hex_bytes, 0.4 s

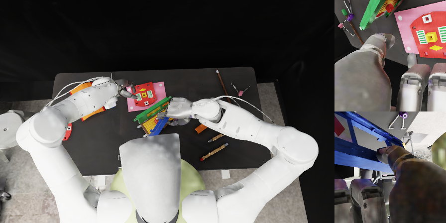R 2 962 298, -43 90 -4, 78 35 -51, 16, tips -39 -81 197, -36 -103 195, -20 -74 103, 1 -77 96, 20 -84 87. L -147 1041 455, 52 83 -19, -36 42 83, 33, tips -46 72 200, -44 113 200, -20 74 102, 0 76 96, 18 82 86. Camera 1217, 1 94 33, 100 -1 0

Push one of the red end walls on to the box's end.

82F8DC88988C827887FFF8008008008008008008008008008008008008008008007E987787B78189C843A09800800800800800800800800800800800800800800800
